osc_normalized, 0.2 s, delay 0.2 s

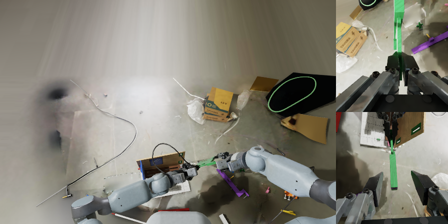R 428 -217 348, 24 43 -87, 88 29 38, 45. L 432 -140 260, 46 -72 -53, -88 -29 -37, 5. Camera 41 14 1564, 50 2 -87, 1 -100 -2

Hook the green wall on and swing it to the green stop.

[0.000, 0.000, 0.000, 0.000, 0.000, 0.000, 0.11, -0.001, 0.002, -0.001, 0.000, 0.000, 0.000, 1.00]
